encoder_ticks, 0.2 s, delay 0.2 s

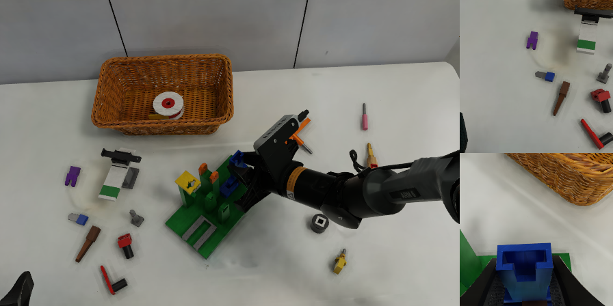R joints 33 107 -34 -21 -41 8, 336 -32 86, 60 64 -49, 73 -69 0, 28. L joints -4 1 -26 4 64 -4, 110 302 236, 83 -1 -55, -2 -100 -2, 100. Camera -1 15 684, 52 -4 -85, -9 -100 0
2426,3265,1661,1814,1581,2140,28,2006,2058,1747,2090,2773,2002,100

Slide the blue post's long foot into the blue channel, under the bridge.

2435,3284,1661,1839,1571,2123,0,2006,2058,1747,2090,2773,2002,100
